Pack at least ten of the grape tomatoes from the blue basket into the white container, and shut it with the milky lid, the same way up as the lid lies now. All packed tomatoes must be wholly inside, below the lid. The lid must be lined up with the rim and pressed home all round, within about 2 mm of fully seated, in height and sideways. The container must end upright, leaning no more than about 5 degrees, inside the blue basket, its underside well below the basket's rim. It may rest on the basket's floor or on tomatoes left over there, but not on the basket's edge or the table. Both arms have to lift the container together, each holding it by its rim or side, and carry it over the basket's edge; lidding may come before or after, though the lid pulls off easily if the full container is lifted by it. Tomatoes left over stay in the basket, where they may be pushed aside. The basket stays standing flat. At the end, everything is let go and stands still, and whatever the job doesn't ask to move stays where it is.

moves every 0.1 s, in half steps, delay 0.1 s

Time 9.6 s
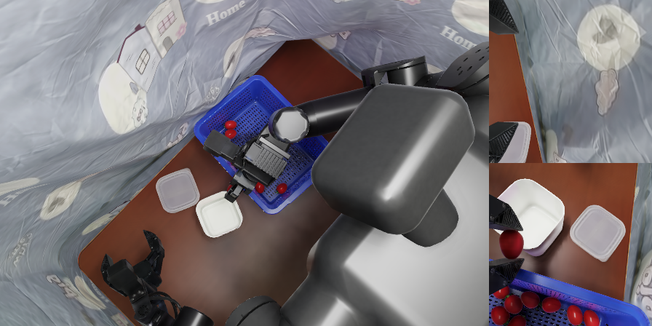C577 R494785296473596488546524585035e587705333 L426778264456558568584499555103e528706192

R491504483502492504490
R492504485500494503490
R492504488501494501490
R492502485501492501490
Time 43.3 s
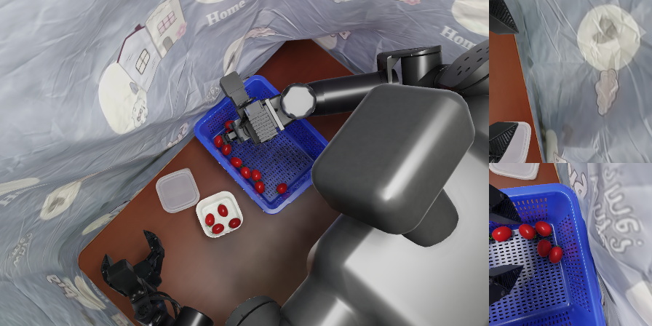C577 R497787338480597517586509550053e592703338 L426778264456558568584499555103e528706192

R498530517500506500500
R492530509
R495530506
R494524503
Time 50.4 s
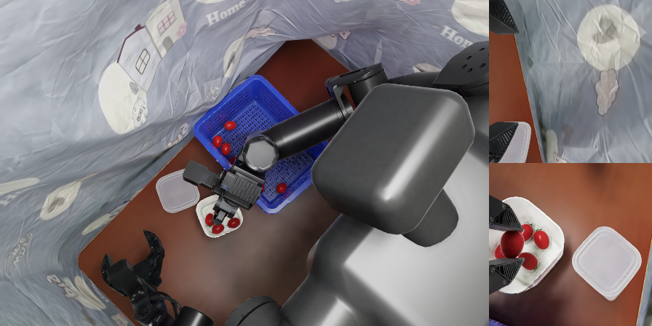C577 R485798282479597486540522589034e567703327 L426778264456558568584499555103e528706192

R487562485
R488556492
R493530493501500499514
R497510503504498501511
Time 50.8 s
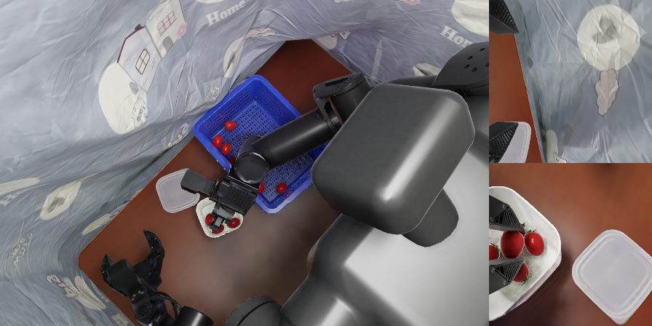C577 R482809279479596483538524590035e559701323 L426778264456558568584499555103e528706192

R497500503503496500508
hold
hold
Re504504493
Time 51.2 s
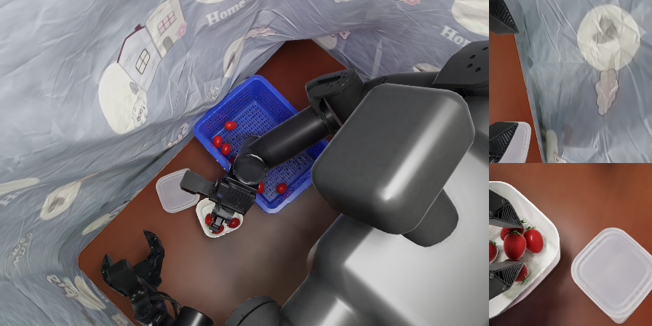C577 R482810280480597485537522590043e557700324 L426778264456558568584499555103e528706192

Re505504494
R503464500500502500500e521506516
R504426501e537506534
R508406515503508500500
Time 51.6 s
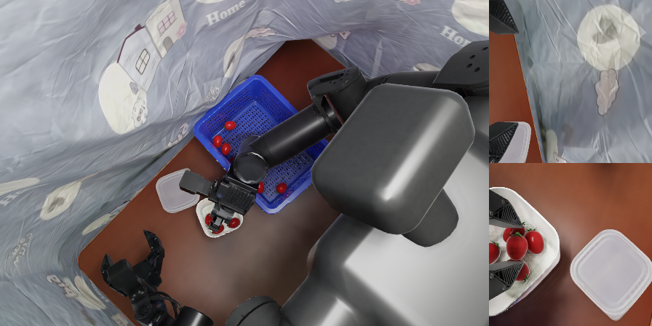C577 R482805280480597486537521591043e559700326 L426778264456558568584499555103e528706192

R511400529507512498500
R513428545506512500500
R514454556504510501500
R520470564507510498500
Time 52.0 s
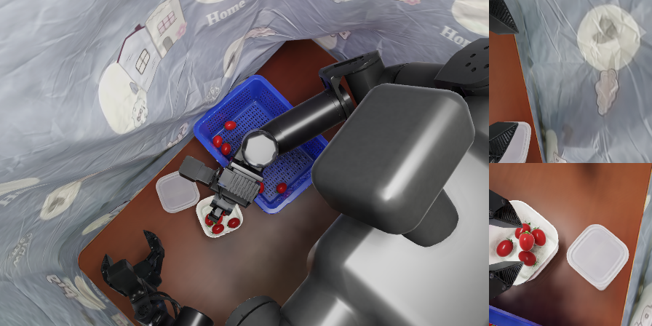C577 R484788287479597492543517588043e567700334 L426778264456558568584499555103e528706192

R519478566507510498500
R516488569506510500500
R518494576507510498500
R512496546504506498500
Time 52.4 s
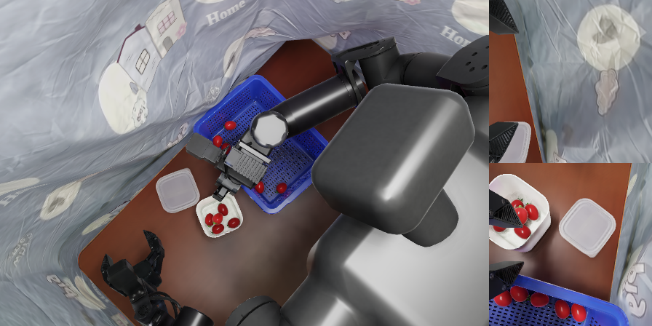C577 R488784301480598498550512586043e573699340 L426778264456558568584499555103e528706192

R508494545503506500500
R513492557506508500500
R516494577508512500500
R511496545504506498500
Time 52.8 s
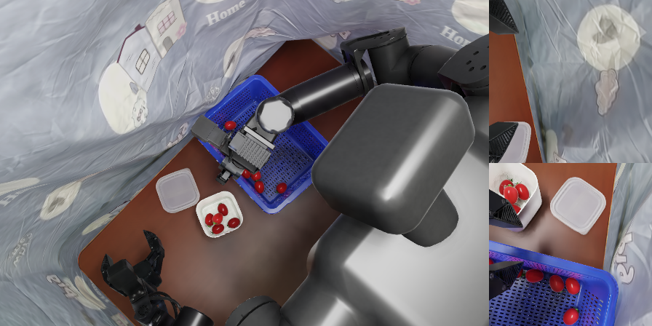C577 R490783312480598503554509584043e577697345 L426778264456558568584499555103e528706192

R512496546504506498506
R514494562506508500506
R518494578507510501505
R509494546504506501500
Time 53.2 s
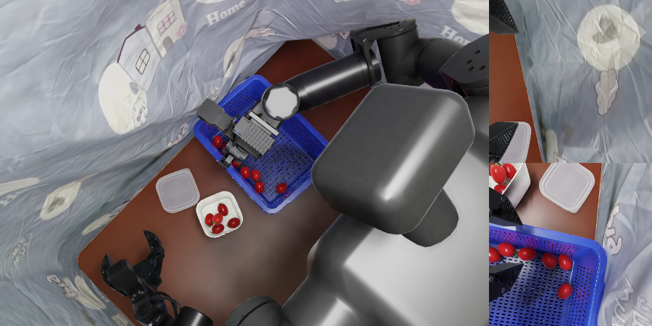C577 R493783323480598507559506581048e580696348 L426778264456558568584499555103e528706192

R508500545504506501500
R510504560506508500500
R515506579507512498500
R507524569507512501500e508502500
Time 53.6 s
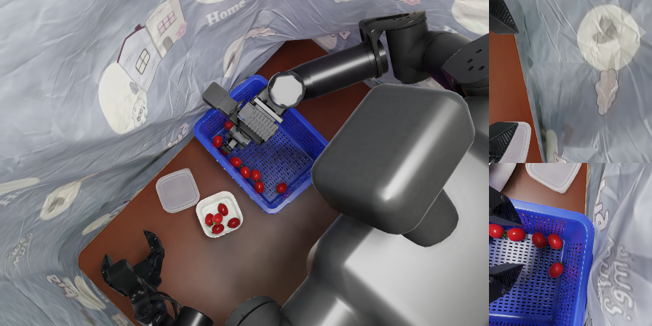C577 R495783334481597512563503578049e584694351 L426778264456558568584499555103e528706192

R500542557507510501500e499510489
R505550537504508498500
R502532521
R501530511
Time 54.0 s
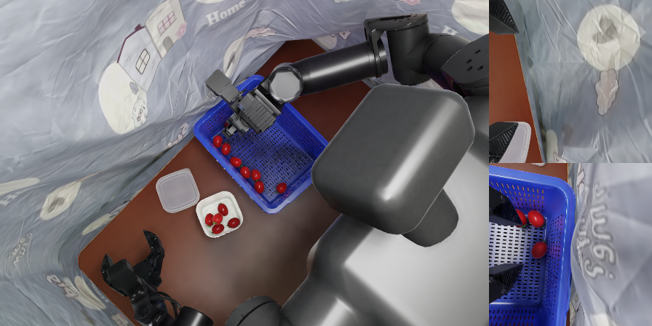C577 R495790345481597517568500574049e584695350 L426778264456558568584499555103e528706192

R496532504
R494528503
R496522504
R497518503
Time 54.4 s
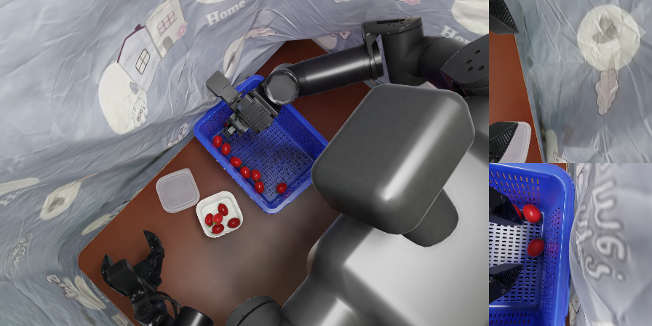C577 R494796346481597517568500574049e581695349 L426778264456558568584499555103e528706192

R497516503
R496514502
R496512502
R496512502
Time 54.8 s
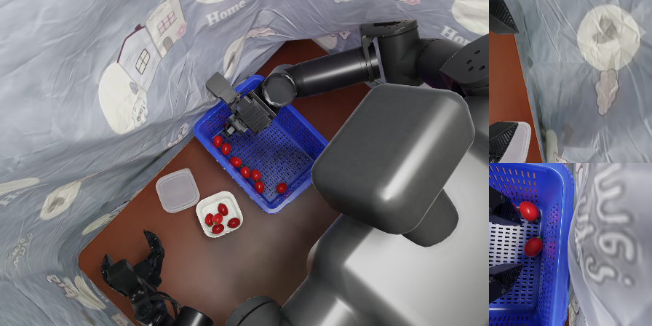C577 R494799347481597517568500574049e580696348 L426778264456558568584499555103e528706192

R499510501
R499504501
hold
hold
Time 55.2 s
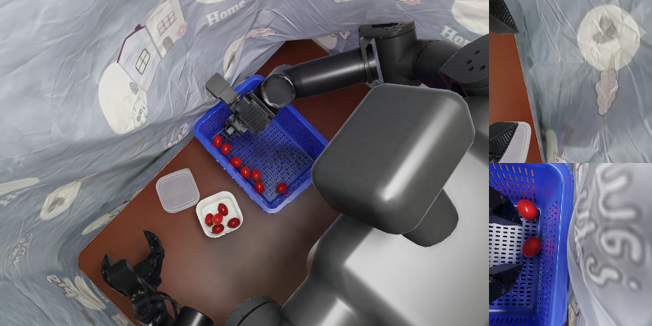C577 R494801348481597518568500573049e579696347 L426778264456558568584499555103e528706192

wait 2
R499524504
R496542510
R502536510
R498528509
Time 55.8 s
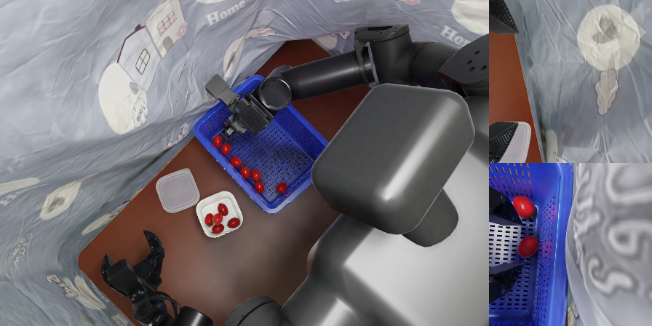C577 R493806349481597517568500574049e576696346 L426778264456558568584499555103e528706192

R496528507
R496524507
R497520506
R496516504
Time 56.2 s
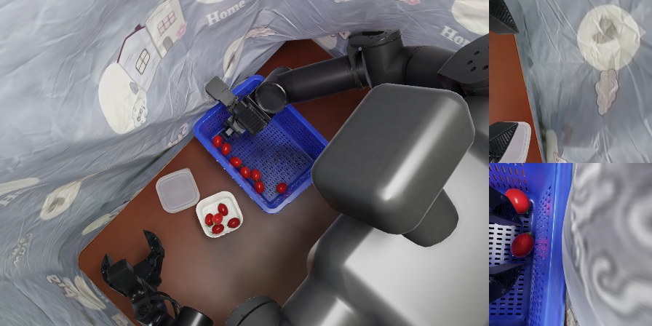C577 R492811350481597517568500574049e573697343 L426778264456558568584499555103e528706192

R497514503
R497512503
R499512504
R497512503
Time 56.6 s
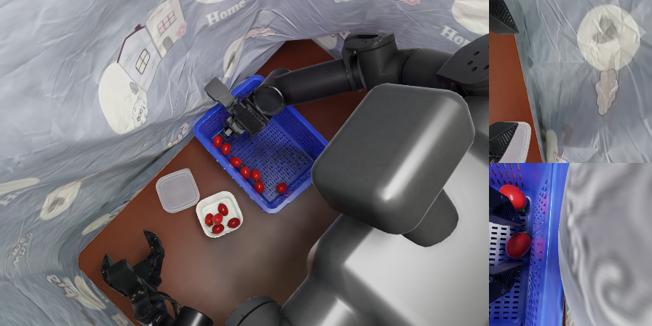C577 R492814350481597517568500574049e570697342 L426778264456558568584499555103e528706192

R497508503
R499502501500502500470
R499500501500502500470
R501500501500500500477
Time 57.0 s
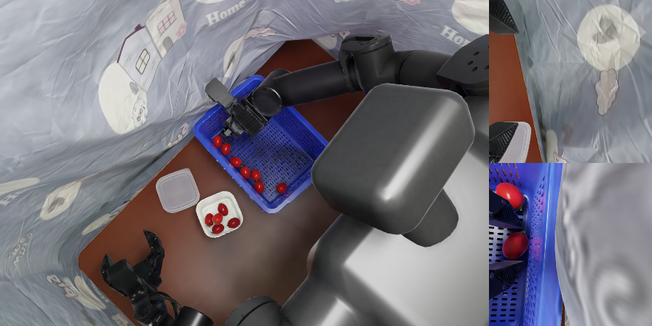C577 R491815351481597517568500573037e569697341 L426778264456558568584499555103e528706192

R501500501500500500489
R501500501501500499489
R501500501501500499489
hold
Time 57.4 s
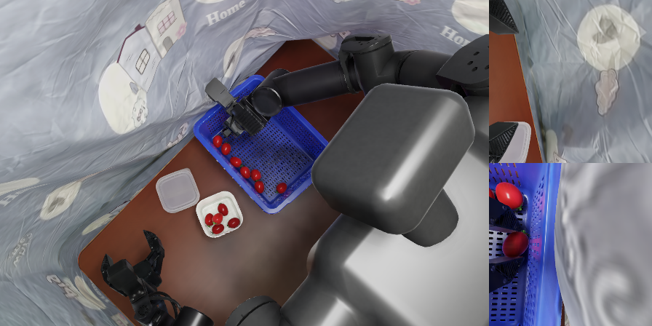C577 R491815351481597518568500573031e569697341 L426778264456558568584499555103e528706192

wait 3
R507462493
R513426485499500501490
R518404481493496502490
R523396478489494501490
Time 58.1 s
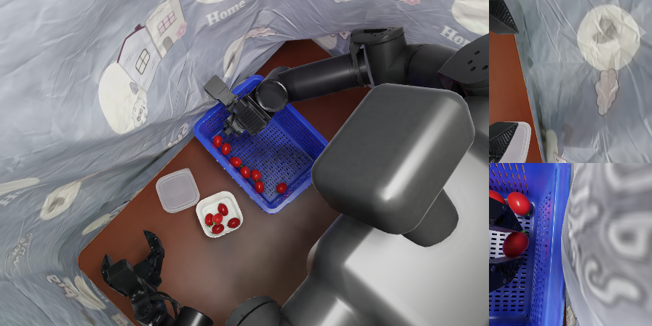C577 R493805349482597517568500574031e575696346 L426778264456558568584499555103e528706192

R514396464489492503490
R512404448490492502490
R504440433490494502490e524510492
R494470432493496502490e509520478
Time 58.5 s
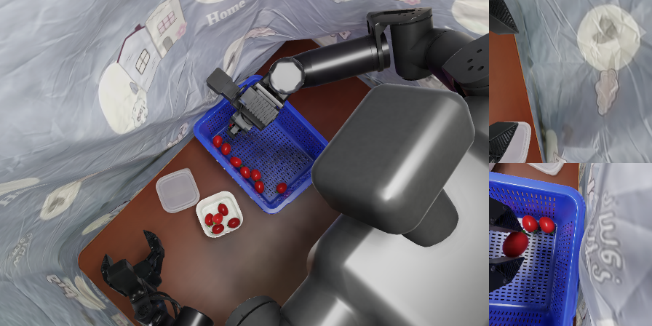C577 R496785340481598509564505577031e585693352 L426778264456558568584499555103e528706192

R495486422492496500490
R493490448493496502490
R495500452494498500490
R493506437493498499490
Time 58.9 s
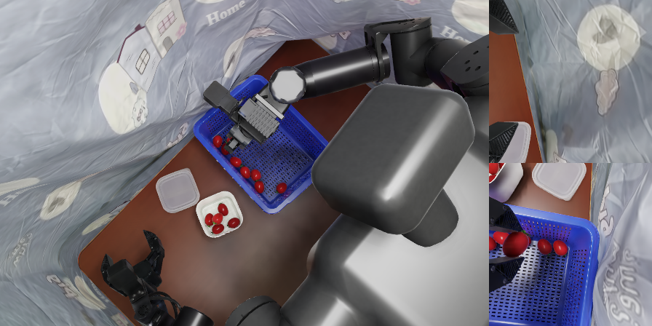C577 R495782329480598505562509578031e585696348 L426778264456558568584499555103e528706192

R489506417492494500490
R496506448494496500490
R495506452496498499490
R490506440494498500490
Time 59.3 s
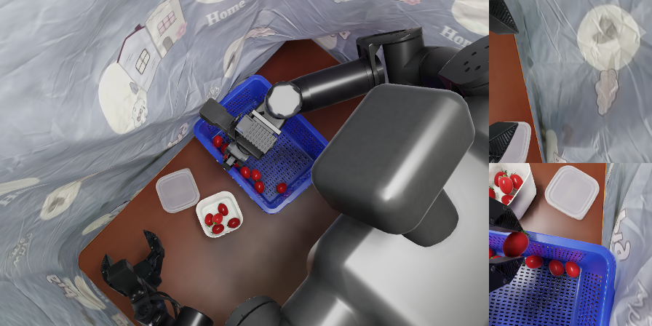C577 R493783317480598500559512579031e583699344 L426778264456558568584499555103e528706192

R488508418492494500490
R496508448494496500490
R493506451494498500490
R490508440494498500490
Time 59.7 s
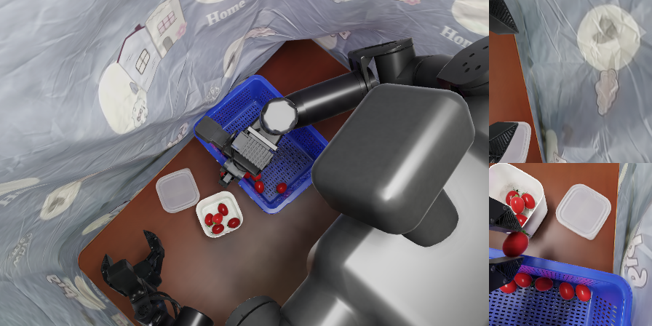C577 R491784305480598496557516580031e579701340 L426778264456558568584499555103e528706192

R488510421492494500490
R495508449494496500490
R494516454494498500490
R487528443494498500490
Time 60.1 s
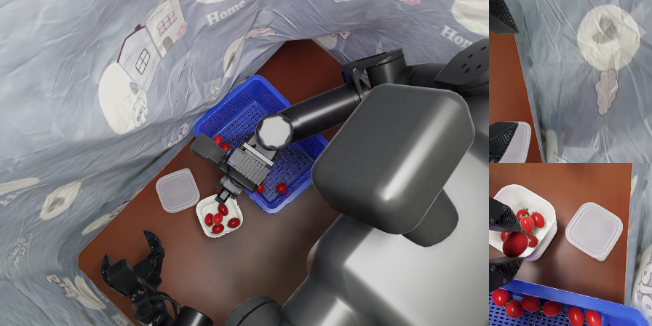C577 R488785294479597491555519581031e576703335 L426778264456558568584499555103e528706192

R488532427493494499490
R494520454494496500490
R493534472
R488556475496498499490
